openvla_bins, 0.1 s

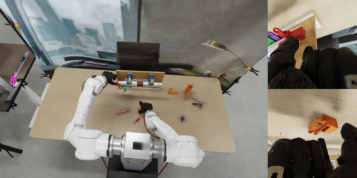R 59 163 1329, -50 31 81, -28 82 -49, 45, tips -33 -123 207, -25 -175 202, -21 -125 110, -6 -125 109, 8 -117 98. L -151 -57 1226, 45 48 75, 0 -84 54, 22, tips -13 128 204, -3 156 196, -19 123 108, -9 124 93, 8 116 92. Camera 1262, 2 -50 -86

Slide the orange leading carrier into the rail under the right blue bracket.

127 129 129 128 128 128 115 128 128 128 128 128 128 128 128 128 128 128 128 128 128 128 128 128 128 128 128 128 68 128 128 128 128 128 128 128 128 128 128 128 128 128 128 128
